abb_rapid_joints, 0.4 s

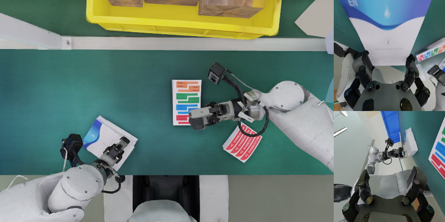R joints -17 -50 -28 -68 91 -29 70, 335 -61 147, -18 98 -2, -30 -8 -95, 108. L joints 35 -31 3 -129 -102 39 47, 219 144 67, 11 -22 -97, 80 -56 22, 93. Camera 452 1 876, -13 0 -99, 0 -100 0
T_ROB_R: MoveAbsJ [-16.7,-50.0,-28.3,-67.6,91.4,-29.5,69.7], vmax, fine, tool0;
T_ROB_R: g_MoveTo 108.5;
T_ROB_L: MoveAbsJ [35.2,-30.6,3.2,-129.4,-101.8,39.1,46.6], vmax, fine, tool0;
T_ROB_L: g_MoveTo 93.4;

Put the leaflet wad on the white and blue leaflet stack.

T_ROB_R: g_MoveTo 109.6;
T_ROB_L: MoveAbsJ [34.1,-39.4,2.7,-124.5,-116.8,41.2,62.7], vmax, fine, tool0;
T_ROB_L: g_MoveTo 70.5;
